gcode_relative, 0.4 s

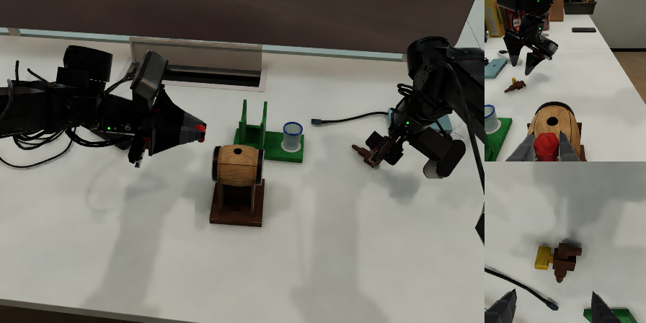R 548 -251 66, 37 15 -92, -78 58 -22, 54. L 428 65 175, 4 -98 -18, -100 -4 0, 17. Camera -37 -53 611, 68 7 -73, 11 -99 0

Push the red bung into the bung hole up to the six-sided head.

T1 G91 G1 X3.7 Y-1.5 Z-2.1 A0.8 B0.8 C-2.0 S53.0
T2 G91 G1 X0.5 Y0.3 Z0.3 A0.0 B0.0 C0.0 S2.9
